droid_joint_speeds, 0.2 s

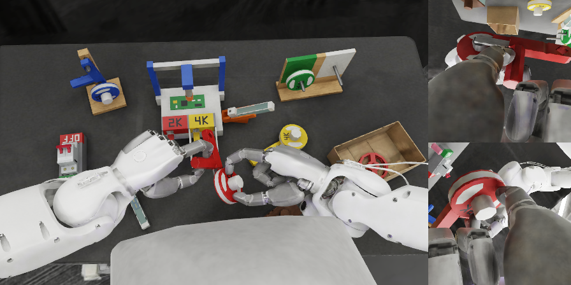R joints 88 -59 -38 112 -57 -25 23, 333 -15 196, -22 90 -37, -97 -26 -4, 37, tips -42 -70 201, -39 -115 198, -16 -72 106, 1 -77 95, 21 -84 84. L joints 65 -62 -13 114 -106 -34 -2, 372 43 197, 22 -69 -69, 79 -28 54, 17, tips -42 82 195, -41 109 195, -17 71 106, 1 78 96, 18 81 87. Camera 158 26 840, 37 0 -93, -1 -100 0

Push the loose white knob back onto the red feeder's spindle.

[0.16, -0.23, 0.00, 0.09, 0.00, 0.21, 0.04, 0.58, 0.000, 0.000, 0.000, 0.000, 0.000, 0.000, 0.000, 0.000, 0.000, 0.000, 0.000, 0.000, 0.000, 0.000, 0.000, 0.00, 0.00, 0.00, 0.00, 0.00, 0.00, 0.01, 1.00, 0.000, 0.000, 0.000, 0.000, 0.000, 0.000, 0.000, 0.000, 0.000, 0.000, 0.000, 0.000, 0.000, 0.000, 0.000]
